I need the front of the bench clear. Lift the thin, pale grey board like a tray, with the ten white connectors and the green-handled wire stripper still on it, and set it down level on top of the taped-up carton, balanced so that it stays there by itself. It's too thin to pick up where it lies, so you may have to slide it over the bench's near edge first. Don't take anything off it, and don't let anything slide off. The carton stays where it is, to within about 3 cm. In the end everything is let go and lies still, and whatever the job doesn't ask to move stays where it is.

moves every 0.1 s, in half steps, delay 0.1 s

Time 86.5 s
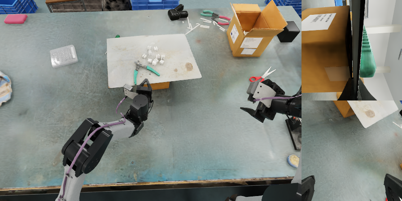C559 R585642341455566560543456579079 L492675386511502599504400501001

L506480502515504485500
L506500502507504490500
L504518502498504496500
L504538500488502503500
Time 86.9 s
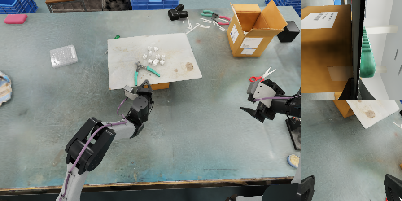C559 R585642341455566560543456579079 L492676386511500599502400500001

L502554498484502507514
L500568496481502511510
L502568496481502511528
L500568496481502511520
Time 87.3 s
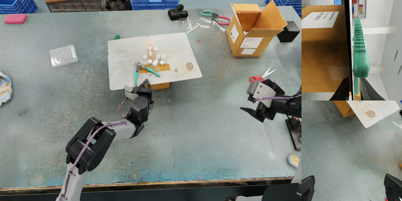C559 R585642341455566560543456579079 L493676386511501599502400500016

L500564496481502511511
L500562496482502509500
L500562496482502509500
L500560496484502509500
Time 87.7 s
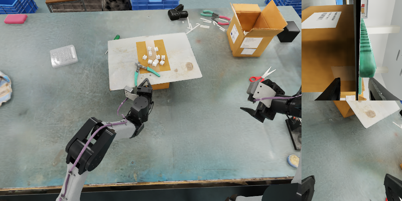C559 R585642341455566560543456579079 L493677386511502599503400502031

L500554492484502507518
L497540488488502505518
L495524474492502502513
L492518460
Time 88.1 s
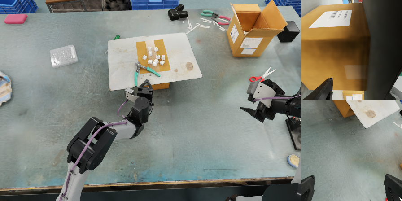C559 R585642341455566560543456579079 L493683386512508599505400507051

L490510436496500502509
L485504417496498504507
L486488401496498504512
L486470393500498502508
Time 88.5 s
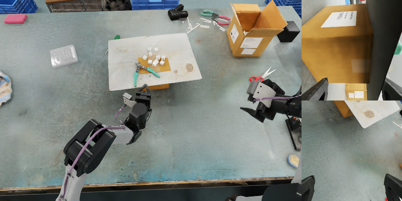C559 R585642341455566560543457579079 L491685378513509599506401509062

L483456411502496500508
L480436433508494496500
L482436465510492493500
L483454481508492494500
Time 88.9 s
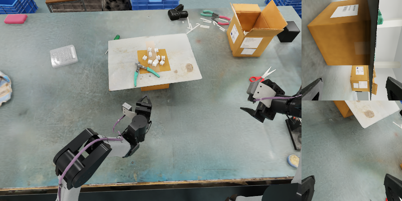C559 R585642341455566560543457579079 L492683364515512598509401511071

L483472491506492496500
L485480491504494498500
L485480491504494498500
L487480491504494498500
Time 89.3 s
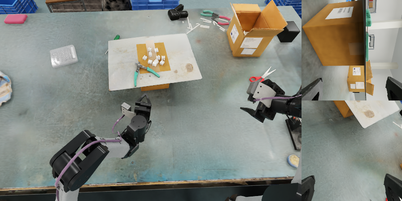C559 R585642341455566560543457579079 L491681363514511598509401510071

L490480493504496496500
L494480496504496496500
L496486498
L498496498
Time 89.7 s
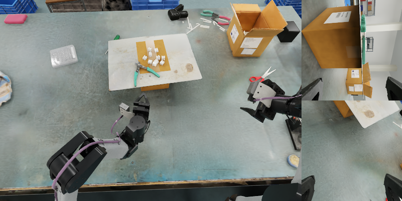C559 R585642341455566560543457579079 L489678363512510599508401509071

hold
hold
hold
hold
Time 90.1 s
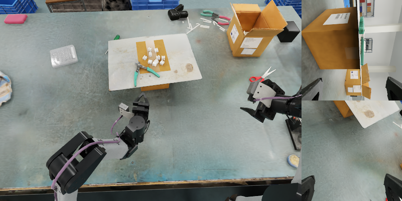C559 R585642341455566560543457579079 L489678363511509599507401508071

hold
hold
hold
hold
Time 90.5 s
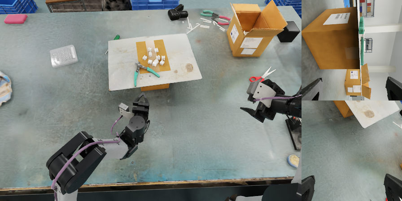C559 R585642341455566560543457579079 L489678363511509599507401508071

hold
hold
hold
hold
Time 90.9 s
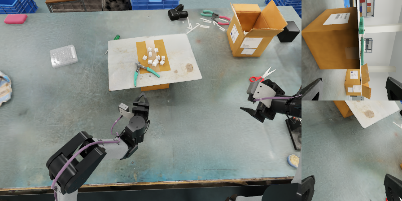C559 R585642341455566560543457579079 L489678363511509599507401508071

hold
hold
hold
hold
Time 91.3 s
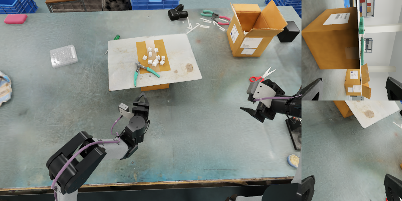C559 R585642341455566560543457579079 L489678363511509599507401508071

done
